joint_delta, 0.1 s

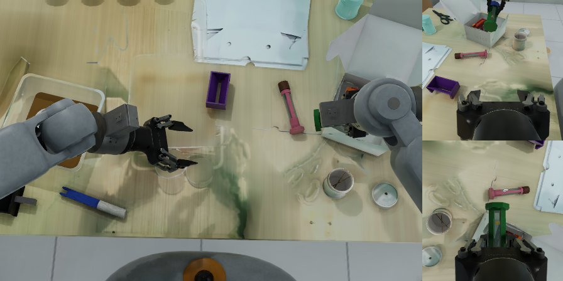R joints -22 37 -14 101 -34 -26 -84, 524 -292 153, 30 -3 -95, 95 13 30, 34. L joints -9 -34 67 -103 -54 21 30, 450 32 146, 13 -70 -70, -98 -18 0, 72. Camera 91 -19 1251, 32 1 -95, 3 -100 0

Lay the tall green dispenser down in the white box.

R521510530424547496471466 L500500500500500500500501
